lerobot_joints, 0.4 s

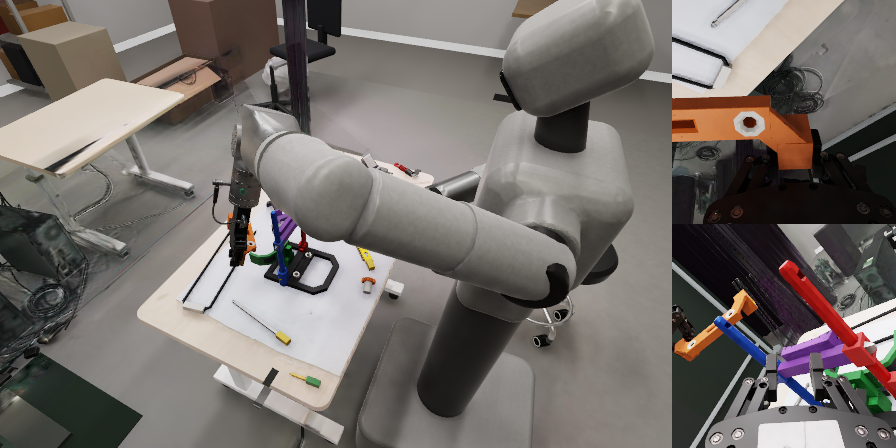R joints 2 37 -47 -111 66 -19 -11, 444 -31 216, 87 49 6, 40 -63 -66, 25. L joints -120 25 131 -80 -12 -3 -76, 511 248 264, 15 31 -94, -70 71 12, 22. Camera 95 614 844, 32 -65 -69, -90 -44 0
{"right_j1.pos": 1.9, "right_j2.pos": 36.6, "right_j3.pos": -46.7, "right_j4.pos": -111.5, "right_j5.pos": 65.7, "right_j6.pos": -19.1, "right_j7.pos": -10.5, "right_grip.pos": 36, "left_j1.pos": -120.3, "left_j2.pos": 25.1, "left_j3.pos": 131.4, "left_j4.pos": -80.4, "left_j5.pos": -12.2, "left_j6.pos": -3.0, "left_j7.pos": -76.5, "left_grip.pos": 31}

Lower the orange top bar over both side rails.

{"right_j1.pos": 1.2, "right_j2.pos": 38.5, "right_j3.pos": -44.3, "right_j4.pos": -109.5, "right_j5.pos": 78.1, "right_j6.pos": -17.9, "right_j7.pos": 2.5, "right_grip.pos": 36, "left_j1.pos": -122.9, "left_j2.pos": 22.1, "left_j3.pos": 130.1, "left_j4.pos": -75.5, "left_j5.pos": -17.4, "left_j6.pos": -17.0, "left_j7.pos": -77.3, "left_grip.pos": 0}
